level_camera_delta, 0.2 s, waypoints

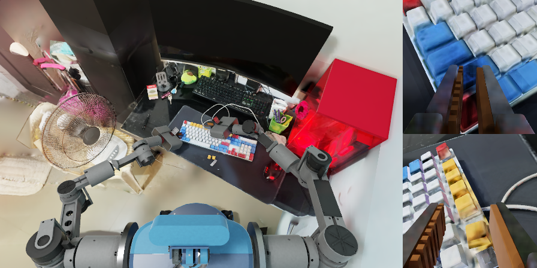R 45 1073 591, -74 53 41, 59 23 78, 24. L -102 1097 546, 55 67 50, 68 0 -74, 7. Camera 1143, 1 89 45, 100 -1 0

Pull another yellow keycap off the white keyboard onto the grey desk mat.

R497508502499501501501 L500500500500500500499
